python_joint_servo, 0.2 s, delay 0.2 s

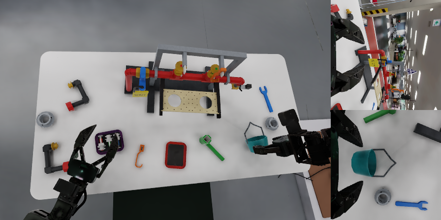R joints -18 -63 21 -106 -107 79 -45, 347 -353 60, 16 3 -99, 26 -97 1, 94. L joints 37 64 -8 -113 43 -29 4, 419 268 180, 90 -43 -10, -44 -90 -1, 65. Camera 306 191 850, 24 -17 -95, -7 -98 16
right.servo_j([-0.312, -1.097, 0.364, -1.851, -1.868, 1.371, -0.780])
right.gripper.move(0.094)
left.servo_j([0.651, 1.122, -0.134, -1.971, 0.758, -0.505, 0.076])
left.gripper.move(0.065)

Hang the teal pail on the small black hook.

right.servo_j([-0.351, -1.097, 0.484, -1.825, -1.748, 1.299, -0.666])
left.servo_j([0.652, 1.123, -0.133, -1.971, 0.759, -0.505, 0.076])
